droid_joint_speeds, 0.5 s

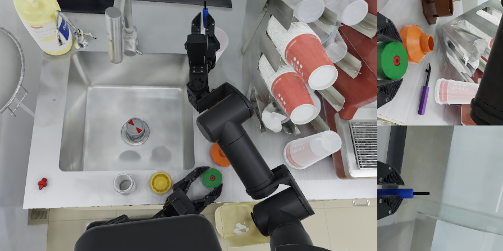R joints -26 -19 31 -99 -23 30 -38, 674 -159 465, 99 -11 -12, -8 -97 22, 16. L joints 12 20 -57 -108 -3 5 5, 244 -189 302, 58 -79 -20, -81 -59 0, 57. Camera 147 -7 1165, 28 -13 -95, -3 -99 12

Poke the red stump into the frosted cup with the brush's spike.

[-0.11, -0.02, -0.08, -0.26, -0.13, 0.35, -0.06, 1.00, -0.06, -0.01, 0.03, -0.29, 0.06, 0.26, -0.10, 0.86]
